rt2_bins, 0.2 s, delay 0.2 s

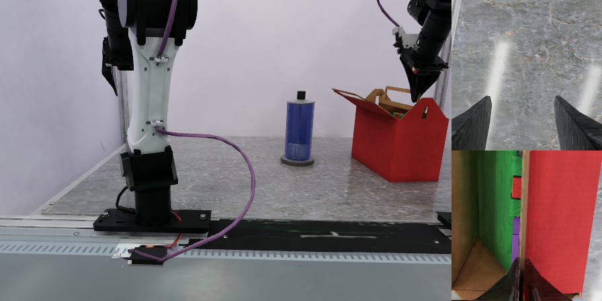R 318 -279 209, 49 4 -87, 10 -100 0, 2. L 259 424 228, 62 17 -77, 25 -97 -1, 44. Camera -551 157 300, 96 4 -26, 4 -100 0

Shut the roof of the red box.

0 128 129 125 129 127 128 255 128 128 128 128 128 128 124
